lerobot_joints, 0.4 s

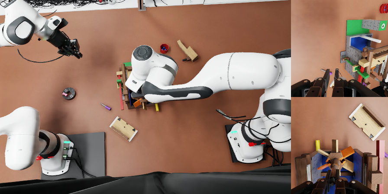R joints 89 12 -23 -113 7 126 -121, 223 27 221, -2 2 -100, -8 100 2, 13. L joints -91 -45 75 -134 12 118 -27, 427 351 272, -20 -50 -84, 6 -86 50, 15. Camera -165 28 1171, 35 -1 -94, -6 -100 -1
{"right_j1.pos": 89.1, "right_j2.pos": 12.2, "right_j3.pos": -22.7, "right_j4.pos": -113.3, "right_j5.pos": 6.6, "right_j6.pos": 126.0, "right_j7.pos": -121.1, "right_grip.pos": 15, "left_j1.pos": -90.7, "left_j2.pos": -44.6, "left_j3.pos": 75.3, "left_j4.pos": -134.5, "left_j5.pos": 11.9, "left_j6.pos": 118.0, "left_j7.pos": -26.9, "left_grip.pos": 17}

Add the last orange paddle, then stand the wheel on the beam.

{"right_j1.pos": 84.9, "right_j2.pos": 19.2, "right_j3.pos": -22.7, "right_j4.pos": -106.5, "right_j5.pos": 9.0, "right_j6.pos": 124.8, "right_j7.pos": -126.1, "right_grip.pos": 0, "left_j1.pos": -90.7, "left_j2.pos": -44.6, "left_j3.pos": 75.3, "left_j4.pos": -134.5, "left_j5.pos": 11.9, "left_j6.pos": 118.0, "left_j7.pos": -26.9, "left_grip.pos": 17}
